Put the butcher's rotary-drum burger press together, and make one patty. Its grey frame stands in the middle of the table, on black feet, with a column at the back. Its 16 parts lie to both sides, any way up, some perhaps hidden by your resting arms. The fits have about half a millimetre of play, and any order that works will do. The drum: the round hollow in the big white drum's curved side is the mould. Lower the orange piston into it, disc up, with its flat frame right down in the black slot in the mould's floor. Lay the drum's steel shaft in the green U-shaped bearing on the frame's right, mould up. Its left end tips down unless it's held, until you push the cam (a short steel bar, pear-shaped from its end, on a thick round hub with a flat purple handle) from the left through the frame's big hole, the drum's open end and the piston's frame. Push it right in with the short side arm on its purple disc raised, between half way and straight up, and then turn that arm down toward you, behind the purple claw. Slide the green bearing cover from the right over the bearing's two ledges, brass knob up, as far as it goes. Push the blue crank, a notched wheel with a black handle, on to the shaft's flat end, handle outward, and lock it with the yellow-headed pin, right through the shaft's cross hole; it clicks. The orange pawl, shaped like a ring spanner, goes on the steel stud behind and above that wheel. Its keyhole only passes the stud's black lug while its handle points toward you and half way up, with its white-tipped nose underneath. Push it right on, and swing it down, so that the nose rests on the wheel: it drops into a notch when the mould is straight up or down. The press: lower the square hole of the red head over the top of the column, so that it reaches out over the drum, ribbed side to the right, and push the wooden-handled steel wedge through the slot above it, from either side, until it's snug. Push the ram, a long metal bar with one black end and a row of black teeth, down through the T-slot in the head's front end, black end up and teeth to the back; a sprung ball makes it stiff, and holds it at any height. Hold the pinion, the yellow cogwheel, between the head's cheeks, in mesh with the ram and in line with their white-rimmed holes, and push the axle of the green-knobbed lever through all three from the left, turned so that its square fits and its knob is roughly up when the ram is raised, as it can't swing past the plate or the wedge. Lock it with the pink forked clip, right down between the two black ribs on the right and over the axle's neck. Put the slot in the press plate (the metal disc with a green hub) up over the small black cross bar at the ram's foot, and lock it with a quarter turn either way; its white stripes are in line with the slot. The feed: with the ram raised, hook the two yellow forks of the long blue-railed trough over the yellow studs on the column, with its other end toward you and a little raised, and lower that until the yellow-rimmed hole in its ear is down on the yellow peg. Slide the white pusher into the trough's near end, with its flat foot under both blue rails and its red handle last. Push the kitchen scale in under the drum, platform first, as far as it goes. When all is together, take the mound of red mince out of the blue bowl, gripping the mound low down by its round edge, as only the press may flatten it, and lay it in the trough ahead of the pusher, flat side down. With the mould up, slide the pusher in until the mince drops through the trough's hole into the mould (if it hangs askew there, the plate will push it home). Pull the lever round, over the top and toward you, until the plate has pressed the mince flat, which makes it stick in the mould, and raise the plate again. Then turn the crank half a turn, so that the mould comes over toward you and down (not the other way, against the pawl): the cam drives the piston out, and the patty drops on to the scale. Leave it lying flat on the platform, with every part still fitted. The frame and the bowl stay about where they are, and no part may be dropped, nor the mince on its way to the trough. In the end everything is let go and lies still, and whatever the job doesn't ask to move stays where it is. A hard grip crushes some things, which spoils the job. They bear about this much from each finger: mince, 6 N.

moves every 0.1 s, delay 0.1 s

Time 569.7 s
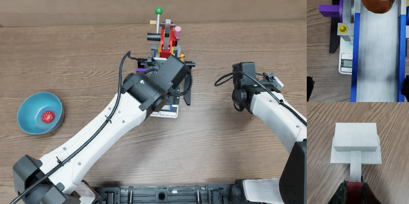C570 R590671321558574534552498415012 L497648316499589546600501500089

R469469504507493503490 L479486514501499500500
R466470500505493503490 L473487515500498500500
R460467500505491504490 L465488518499496500500
R469470502506494504490 L474488515
R470470499506494504490 L474489514500498500474
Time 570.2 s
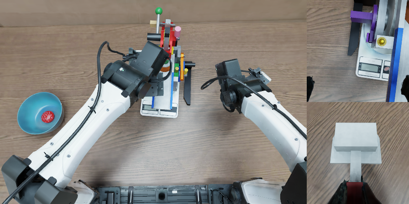C570 R576663321552575541562500421012 L484647321494590542600503508089

R467471496505494504490 L471489513500498500474
R460468495505492504490 L464490515500496500488
R469471498506494504490 L472489512
R470471496505494505490 L472490510500498500500
R468471492504494504490 L469491509499498500500
